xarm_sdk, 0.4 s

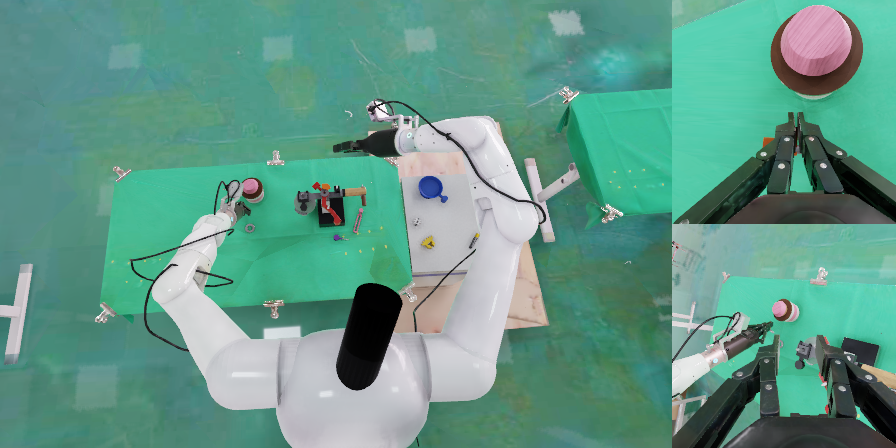R 590 -6 457, 33 64 -70, 25 -77 -59, 36. L 572 381 75, 53 2 -85, -20 -97 -15, 4. Camera 55 30 1415, 30 -1 -95, -3 -100 0
right.set_servo_cartesian([589.7, -6.1, 457.0, -139.8, -24.3, -1.3])
right.set_gripper_position(317)
left.set_servo_cartesian([571.9, 381.4, 75.0, -170.3, -30.4, -16.8])
left.set_gripper_position(32)

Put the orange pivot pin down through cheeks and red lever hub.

right.set_servo_cartesian([589.6, -6.1, 456.7, -139.9, -24.2, -1.3])
right.set_gripper_position(319)
left.set_servo_cartesian([560.4, 346.7, 125.3, -169.8, -31.5, -33.6])
left.set_gripper_position(0)
